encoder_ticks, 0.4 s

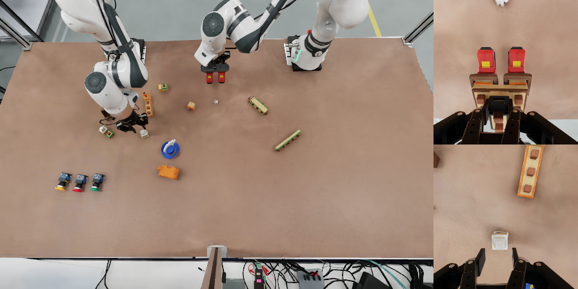R joints 67 13 -44 -143 21 153 162, 442 -364 74, 1 0 -100, -40 92 -1, 46. L joints -73 15 3 -120 -29 121 -51, 117 2 162, -43 -2 -90, 2 -100 1, 32. Camera 826 28 928, -33 -2 -94, 0 100 -2
2806,2199,1548,420,2288,3789,3896,46,1222,2213,2087,683,1724,3428,1464,32

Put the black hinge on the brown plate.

2806,2199,1548,420,2288,3789,3896,46,1219,2223,2093,695,1716,3419,1471,0
